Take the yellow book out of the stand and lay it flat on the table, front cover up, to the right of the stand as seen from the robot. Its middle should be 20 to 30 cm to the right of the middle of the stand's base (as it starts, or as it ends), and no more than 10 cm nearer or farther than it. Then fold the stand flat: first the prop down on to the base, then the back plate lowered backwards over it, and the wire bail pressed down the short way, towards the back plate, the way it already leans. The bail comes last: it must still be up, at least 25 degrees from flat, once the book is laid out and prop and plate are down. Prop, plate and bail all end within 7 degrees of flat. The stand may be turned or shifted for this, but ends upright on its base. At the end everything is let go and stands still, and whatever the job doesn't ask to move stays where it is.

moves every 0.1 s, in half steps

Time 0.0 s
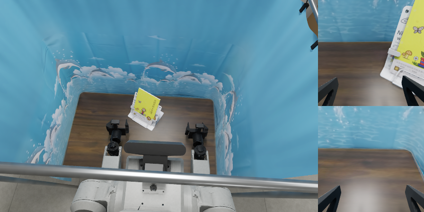C565 R562796356502535594600502497089e550786197 L439794361501536593600503498089e440786202

L514502527499514498500
R497504499 L530502554497528495500
R497504499 L522498557498524497500
R499504498 L518492554501526497500
R499504498 L527500549499534494500
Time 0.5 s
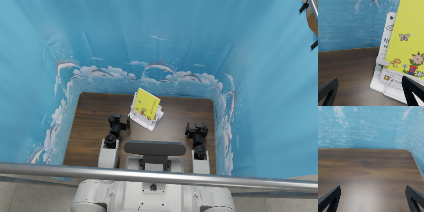C565 R562796356502535594600502497089e550786197 L445794371523536591597498477089e430789214

R497504499 L522506548495538496500
L516500546498536497500
L516498542498538497500
L516500539497538495500
L511500538498538497500
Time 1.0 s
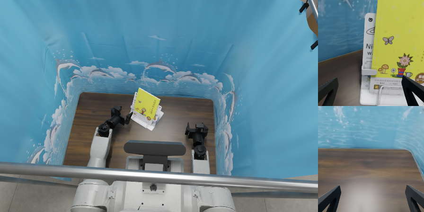C565 R562796356502535594600502497089e550786197 L451795380554537576583491446089e412789232

L513498537498538497500
L513498537497536495500
L511498538497536495500
L512496535500536496500
L512498535500536496500
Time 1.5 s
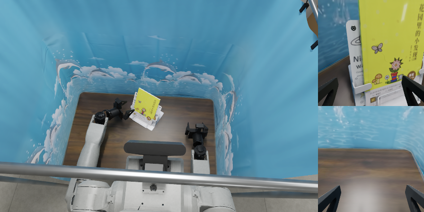C565 R562796356502535594600502497089e550786197 L455796387576535555562486423089e400786249

L509496539497536495500
L510498540497536495500
L510494543499536494500
L510494543500532496500
L506494534501522497500
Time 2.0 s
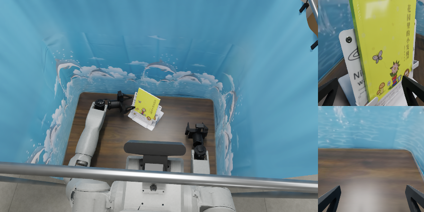C565 R562796356502535594600502497089e550786197 L460796395592531524531480407089e397780272

L525500522500508500500
L547512509
L549514492
L542508477
L514502466499496498500
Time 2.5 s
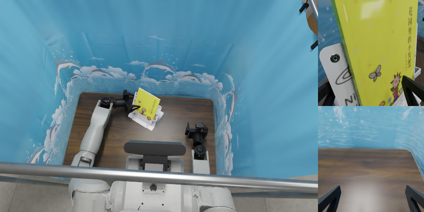C565 R562796356502535594600502497089e550786197 L468797395593530522528481406089e400781276

L493502457500490500500
L484506446498486501500
L484512438496484500500
L486512434497484499500
L486512434497484499500
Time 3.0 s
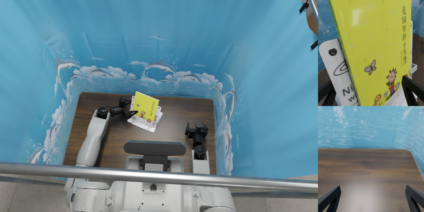C565 R562796356502535594600502497089e550786197 L463797384588531538544482412089e398784257

L487510435497484499500
L487508435497484499500
L490508436496484498500
L492508435496484498500
L478500455496492498500
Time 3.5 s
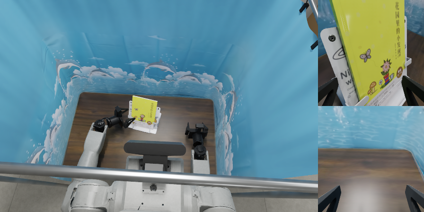C565 R562796356502535594600502497089e550786197 L458797371581530550557481420089e398784237

L465492477
L454476497
L450462502
L464452494
L471444490
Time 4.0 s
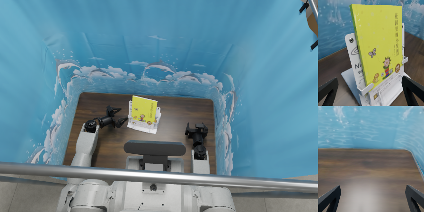C565 R562796356502535594600502497089e550786197 L447788370581530551557481421089e393782234

L486466492
L498490497
L505504497
L507506496
hold
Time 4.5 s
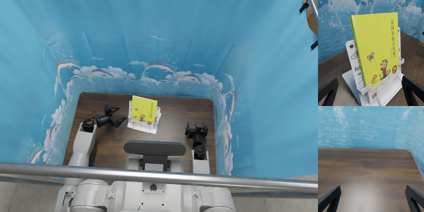C565 R562796356502535594600502497089e550786198 L446784369581530550557481420089e391780234

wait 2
R498500501e501502502
R489502509499496503500e502504508
R478504518500490507500e504508519
R461504528501482509500e506512529
R450504537500478512500e511516538
R443502541500476512500e514518547
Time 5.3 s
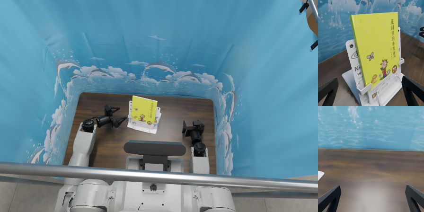C565 R553797362487535593599509510089e551788203 L446785369581530550557481420089e391780234

R438500544499474514500e516520554
R430496547500470516500e515520561
R427492546500466516500e517520567
R425486547501464518500e519518570
R428480543501464518500e519516575
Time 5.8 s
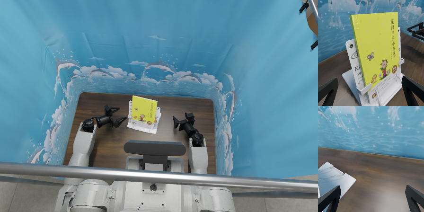C565 R534796372456530584589525538089e555793218 L446785369581530550557481420089e391780234

R429476540501464518500e520514577
R431472537501464518500e520512577
R435468532501464518500e521508578
R444464527500464516500e520506577
R451462523500466516500e519504575
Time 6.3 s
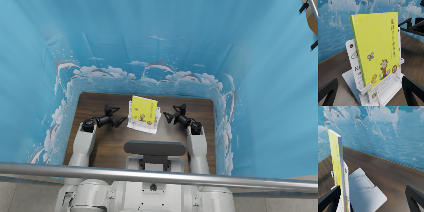C565 R517789378426520564566538564089e559795236 L446785369581530550557481420089e391780234

R457460521500468516500e518500573
R464462517501470513500e517498567
R470464513500472512500e516496562
R477464512500476512500e514496555
R482468509501480509500e512496547
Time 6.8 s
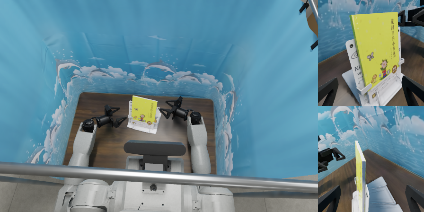C565 R509780380411510545545544578089e562795249 L446785369581530550557481420089e391780234

R488476507500484507500e511496538
R491482505499488505500e509496527
R495492503499492503500e506498518
R498496501e502498508
hold
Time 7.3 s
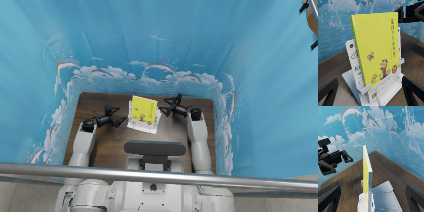C565 R507776382407506537535546581089e563794255 L446785369581530550557481420089e391780234

hold
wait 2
R491504501500498500500e499500505
R473504505498490501500e493498523
R451502511498482501500e486494543
R441500519498480501500e481492558
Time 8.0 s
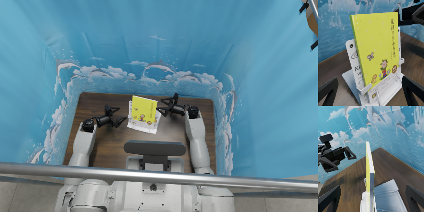C565 R500778382404507528528548583089e563793259 L446785369581530550557481420089e391780234

R443492518498482501500e479490555
R459492513498488501500e483492538
R484494508e491496520
R495498503
hold
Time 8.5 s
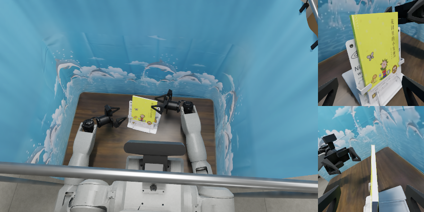C565 R493777384402507521521548585089e560792267 L446785369581530550557481420089e391780234

hold
hold
hold
R500500500500500500460
R500502500500500500460
R500500500500500500460
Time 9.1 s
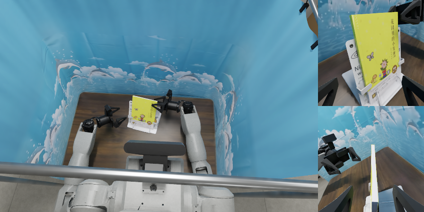C565 R493777384402507521521548585054e560792267 L446785369581530550557481420089e391780234

R500500500500500500460
R500500500500500500462
R500500500500500500478
hold
hold
